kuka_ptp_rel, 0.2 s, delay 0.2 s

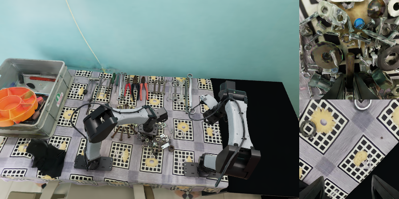R joints -8 75 71 -81 -7 -47, 224 -301 184, 12 11 -99, 63 -78 -1, 57. L joints -57 109 70 -52 0 -47, 180 11 21, -1 1 -100, -17 -99 0, 13. Camera -179 -10 977, 53 2 -85, 6 -100 1

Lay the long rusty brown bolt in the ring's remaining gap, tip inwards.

R: GRIP(58.0)
L: PTP_REL {A1 0.09, A2 -0.08, A3 -0.23, A4 0.14, A5 0.00, A6 0.09}
L: GRIP(11.8)
